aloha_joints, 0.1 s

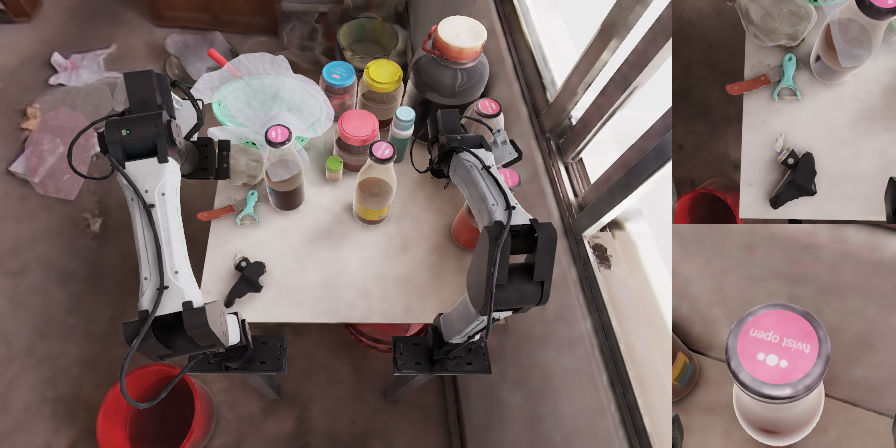R joints 5 90 72 -55 50 66, 336 -323 303, 25 -74 -62, -94 -34 3, 98. L joints 13 76 99 -84 6 11, 275 268 428, 49 1 -87, 2 -100 0, 98. Camera -175 32 1038, 48 -2 -88, 0 -100 2
[0.227, 1.334, 1.728, -1.461, 0.098, 0.186, 1.00, 0.080, 1.576, 1.261, -0.957, 0.868, 1.153, 1.00]

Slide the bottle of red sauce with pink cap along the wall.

[0.227, 1.334, 1.728, -1.461, 0.098, 0.186, 1.00, -0.037, 1.617, 1.151, -0.671, 0.819, 0.995, 1.00]
